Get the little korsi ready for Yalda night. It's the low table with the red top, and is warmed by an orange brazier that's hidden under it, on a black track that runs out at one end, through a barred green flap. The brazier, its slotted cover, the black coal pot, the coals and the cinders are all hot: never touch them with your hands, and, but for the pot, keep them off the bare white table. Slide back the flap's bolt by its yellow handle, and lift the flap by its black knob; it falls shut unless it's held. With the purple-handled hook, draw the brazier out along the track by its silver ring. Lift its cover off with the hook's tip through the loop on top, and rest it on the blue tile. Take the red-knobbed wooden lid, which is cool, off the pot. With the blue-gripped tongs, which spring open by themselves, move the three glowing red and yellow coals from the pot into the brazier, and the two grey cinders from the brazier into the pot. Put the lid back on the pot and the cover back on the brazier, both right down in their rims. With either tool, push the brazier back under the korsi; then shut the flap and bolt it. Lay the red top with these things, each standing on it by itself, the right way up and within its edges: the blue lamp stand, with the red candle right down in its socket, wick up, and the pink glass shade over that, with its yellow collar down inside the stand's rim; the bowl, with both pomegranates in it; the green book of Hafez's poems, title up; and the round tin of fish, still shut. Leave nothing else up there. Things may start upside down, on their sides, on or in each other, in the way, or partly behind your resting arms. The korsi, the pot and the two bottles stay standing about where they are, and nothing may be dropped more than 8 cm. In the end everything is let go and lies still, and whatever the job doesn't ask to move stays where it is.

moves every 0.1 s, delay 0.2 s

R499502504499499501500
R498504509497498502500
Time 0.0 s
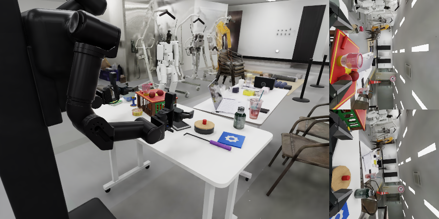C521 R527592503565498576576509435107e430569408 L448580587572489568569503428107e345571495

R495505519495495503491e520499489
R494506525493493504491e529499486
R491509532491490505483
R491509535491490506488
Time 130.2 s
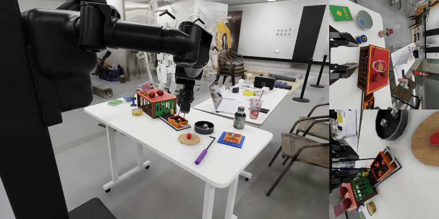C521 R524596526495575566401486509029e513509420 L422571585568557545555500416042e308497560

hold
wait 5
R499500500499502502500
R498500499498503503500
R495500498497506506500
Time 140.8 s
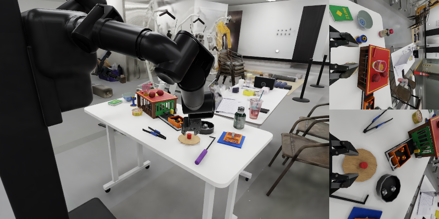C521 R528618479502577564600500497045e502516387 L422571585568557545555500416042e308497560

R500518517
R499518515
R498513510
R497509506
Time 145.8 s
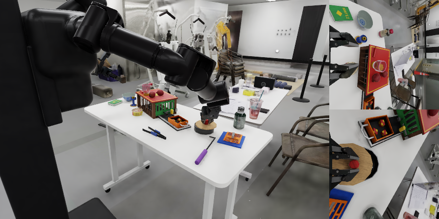C521 R555614506502576565600499497024e508525413 L422571585568557545555500416042e308497560

R498502500
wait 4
R500500503
R500500506
R500500511
R501499514
R501498515
R501498515
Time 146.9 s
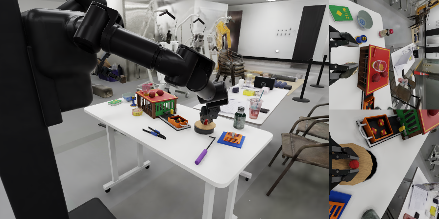C521 R554615510502576565600500498024e508526417 L422571585568557545555500416042e308497560

R501498514
R501499514
R501499508
R501501504
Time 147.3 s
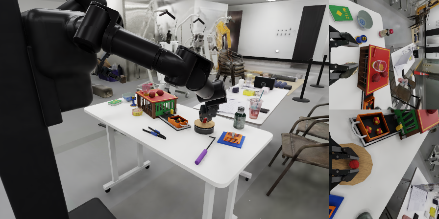C521 R554615514502576565600500498024e508527420 L422571585568557545555500416042e308497560

R502503502
R501505502
R500506501
R500506500
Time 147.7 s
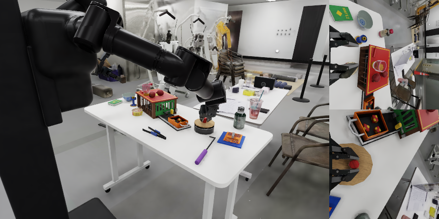C521 R555616515502576565600499498024e507528423 L422571585568557545555500416042e308497560

R500505500
R500505500
R500505499
R499503499500500501515
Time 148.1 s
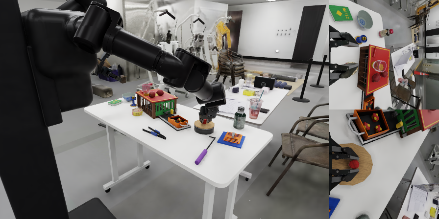C521 R555618516502576565600499497024e507530424 L422571585568557545555500416042e308497560

R499503499500500501515
R499502499499500500514
R500501500500500500505
hold
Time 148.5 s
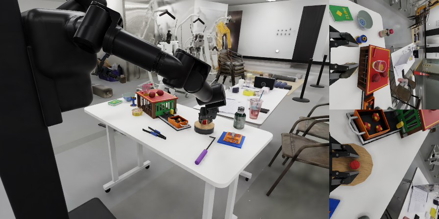C521 R555619515501576565600500498037e506530425 L422571585568557545555500416042e308497560

hold
hold
hold
hold
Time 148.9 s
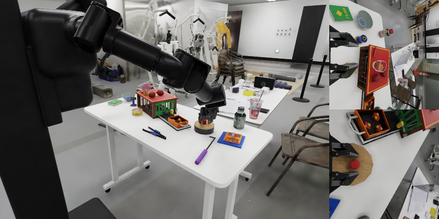C521 R554619515501576565600500498038e507529423 L422571585568557545555500416042e308497560

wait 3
R500496497
R500493494
R502487487
R503483482500502499500
R501482474501503499500
R497485467501504499500
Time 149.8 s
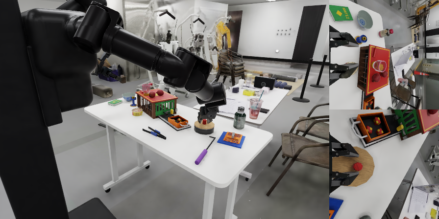C521 R554615511501576565600501497038e507527418 L422571585568557545555500416042e308497560

R498492474500503499500
R496498474500504499500
R493500470502506499500
R493503465501505500500
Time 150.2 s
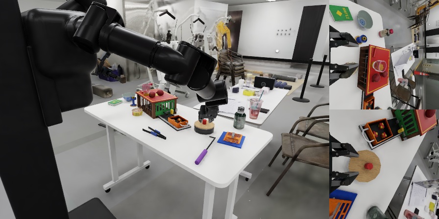C521 R552611500506575566600499491038e507522404 L422571585568557545555500416042e308497560

R491505465501505500500
R491505465502507499500
R490507462501507499500
R489508461501507500500
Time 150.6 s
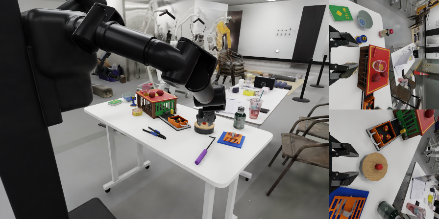C521 R548612487513572568598499482038e504519393 L422571585568557545555500416042e308497560

R489508462501507500500
R489509462501506500500
R488508462501506500500
R489508461501507499500
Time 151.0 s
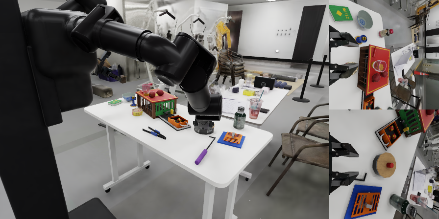C521 R544614476518570569597499475038e501515384 L422571585568557545555500416042e308497560

R489508461501507499500
R488508461500507500505
R488508461500507500505
R489507463501507500500
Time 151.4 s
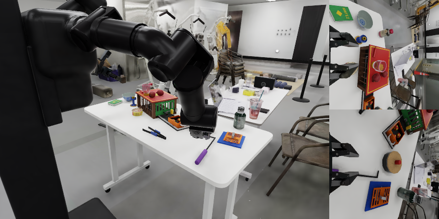C521 R540616462526568568594499465039e498512378 L422571585568557545555500416042e308497560

R488508462501507500500
R489508462501506500500
R489508465500506500500
R494506475499504500500
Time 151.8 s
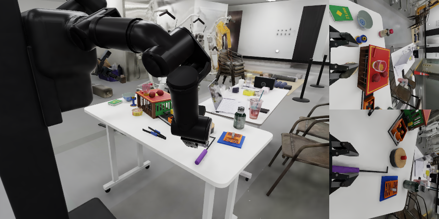C521 R535618449532566568590500457042e495510374 L422571585568557545555500416042e308497560

R495504481500503500500
R497502483501503499500
R496504481500503500500
R496503484500503500500
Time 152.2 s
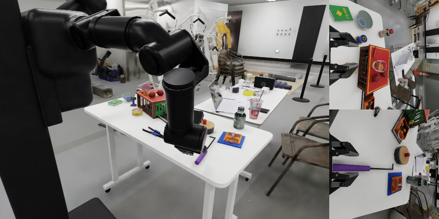C521 R532620440536565567588500452042e494509373 L422571585568557545555500416042e308497560

R498502487
R499502490
R500501491500502500500
R499501491
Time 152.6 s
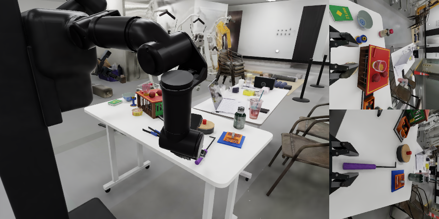C521 R531620436538565566587500450042e493509372 L422571585568557545555500416042e308497560

R498502490499502499500
R499502491
R499501495
R500500497
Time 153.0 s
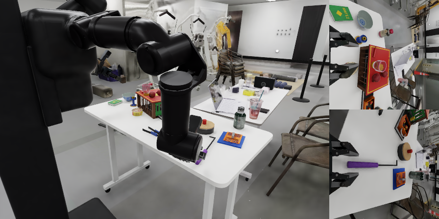C521 R530621433540565565585500448042e493509372 L422571585568557545555500416042e308497560

hold
hold
hold
hold
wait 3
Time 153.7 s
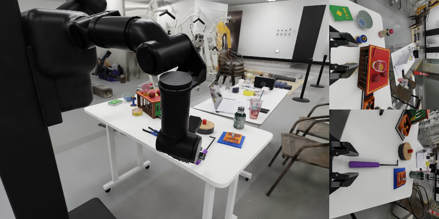C521 R530621433540565565585500448042e493510372 L422571585568557545555500416042e308497560

hold
R502503503
R504506506
R507511513
R510514519501501500500
R510514520
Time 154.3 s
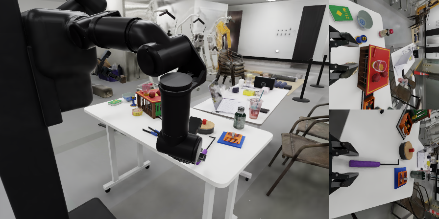C521 R532623434540565564585499448042e493512373 L422571585568557545555500416042e308497560

R508513519
R506508514
R504505510
R503502505501500500460
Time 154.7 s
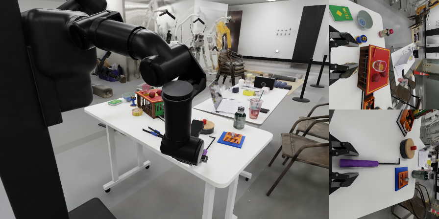C521 R535629440541565564585499447042e494517376 L422571585568557545555500416042e308497560

R501501504501499500460
R500500503501499500470
R500500502500500501481
R500500502500500501481
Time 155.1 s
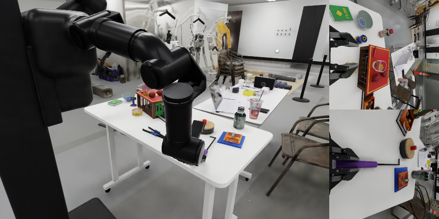C521 R536629441541564565585499447020e494519376 L422571585568557545555500416042e308497560

R499500502500500500481
R499496502
R500493502
R502486500
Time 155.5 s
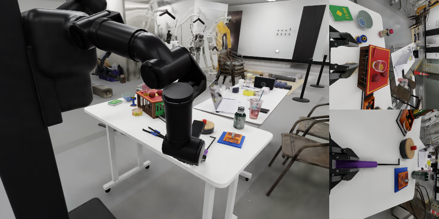C521 R535629441540565565585500447020e494517376 L422571585568557545555500416042e308497560

R503480500
R503482500
R502487500
R502493500
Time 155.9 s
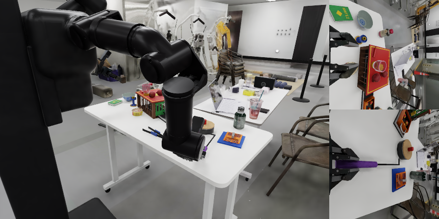C521 R535623441540565565585500447020e494514374 L422571585568557545555500416042e308497560

R502496501
R502498501
R502499500
R502499500
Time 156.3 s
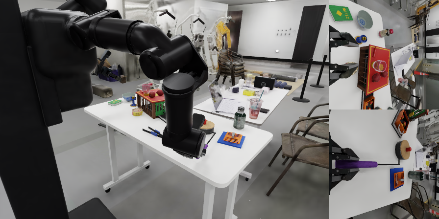C521 R535622441540565565585500447020e494512374 L422571585568557545555500416042e308497560

R502499500
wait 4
R504495499
R507491499499500501490
R515481498497499502490
R520474498496499503490
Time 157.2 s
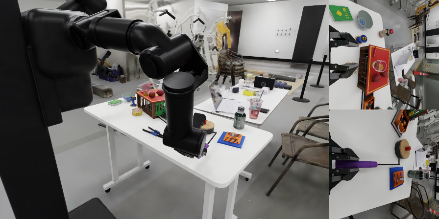C521 R537620440539566563585500447020e494508373 L422571585568557545555500416042e308497560

R532465497495499503490
R537462497493498503490
R545461497492498503490
R546465497492499504490
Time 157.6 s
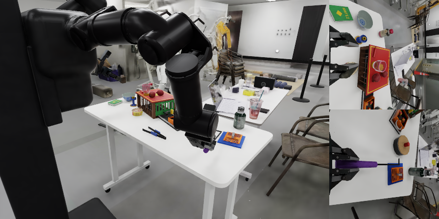C521 R547610438534574558586500449020e494500371 L422571585568557545555500416042e308497560

R545474497493499503490
R540482498495499502490
R531490499495499502490
R518494501
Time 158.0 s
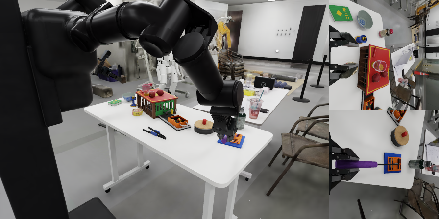C521 R565600434528583549587500450020e495497372 L422571585568557545555500416042e308497560

R514499502499500501490
R513505500498499502490
R514504500497499502490
R512503501
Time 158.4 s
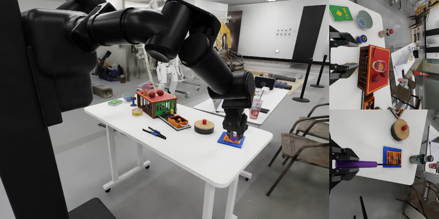C521 R571600433526585545587499451020e497500374 L422571585568557545555500416042e308497560

R507501502
R503504502499500501490
R503506501
R503506502
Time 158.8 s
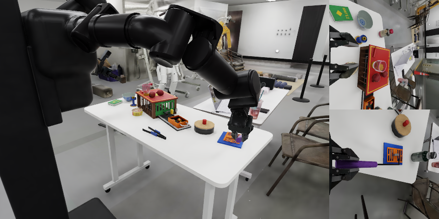C521 R574601433525586544587499451020e498503376 L422571585568557545555500416042e308497560

R503506501
R500507502
R498508501
R498506501
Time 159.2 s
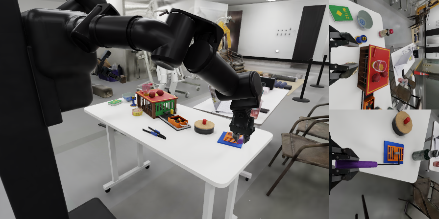C521 R575602433525586544587499451020e499504378 L422571585568557545555500416042e308497560

R498504500
R498503500
R498503500
R498502500
